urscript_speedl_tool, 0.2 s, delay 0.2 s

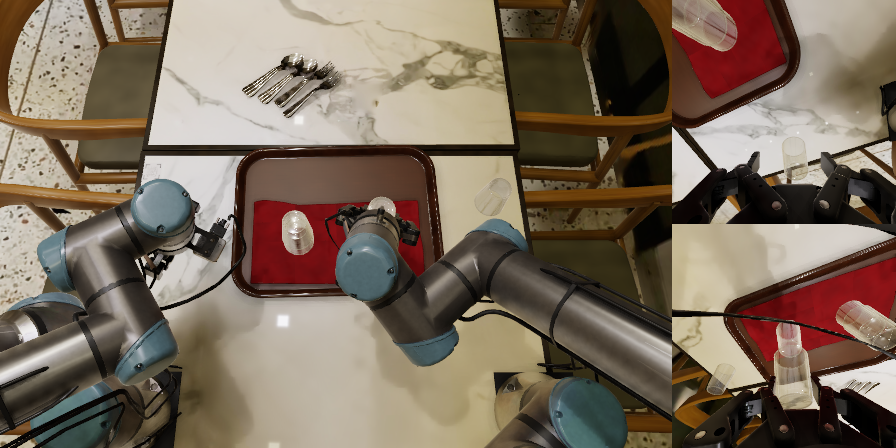R 82 809 316, 15 82 55, -96 -2 28, 54. L -306 857 276, -28 95 14, -40 2 -92, 87. Camera 978, 0 94 35, 100 0 0

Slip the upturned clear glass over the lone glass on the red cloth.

speedl(in_tool([0.000, 0.000, 0.000, 0.00, 0.00, 0.00]), a=5) # right
rq_move(215) # right
speedl(in_tool([-0.032, 0.005, 0.003, 0.05, -0.18, 0.08]), a=5) # left
rq_move(0) # left
